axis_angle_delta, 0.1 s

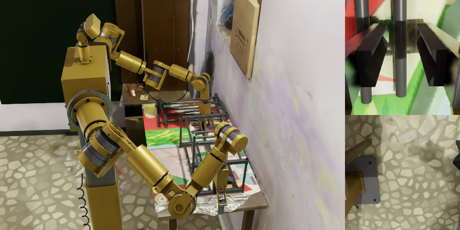R 441 -464 268, 3 2 -100, -2 -100 -2, 91. L 566 349 15, 5 -1 -100, 26 -96 2, 27. Camera 122 -1490 1426, 11 82 -56, 99 -13 0

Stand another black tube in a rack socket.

right position: 0.0 0.0 0.0
left position: 0.0 0.0 0.0; gripper: 2.9
